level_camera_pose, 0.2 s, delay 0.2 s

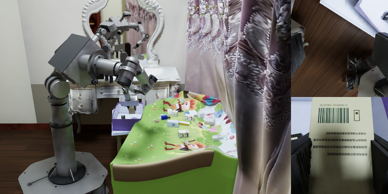R -111 818 1969, 14 76 63, 99 -9 -12, 43. L -323 640 2182, -1 100 -1, 60 0 -80, 72. Camera 852, 0 34 94, 100 0 0
R472705742514576563599491488043 L419660795499600499560500420072

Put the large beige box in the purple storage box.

R472710742514576563599491488042 L420660795499600499560500420072
